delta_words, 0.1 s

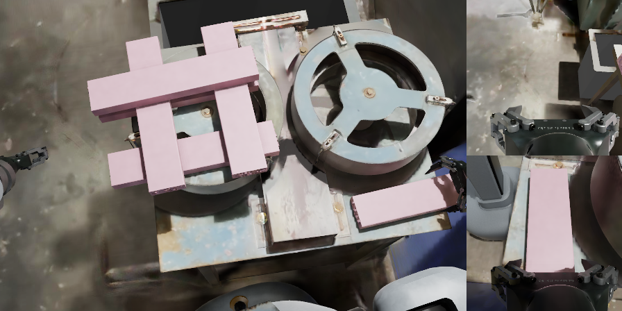R 515 1217 303, -40 91 -12, -22 3 97, 101. L -495 1085 371, -9 82 56, 98 -4 21, 101. Camera 1255, 0 95 32, 100 0 0

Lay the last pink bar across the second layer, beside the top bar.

R down 7 near 1 tipaway 0 open 1 L right 0 open 1
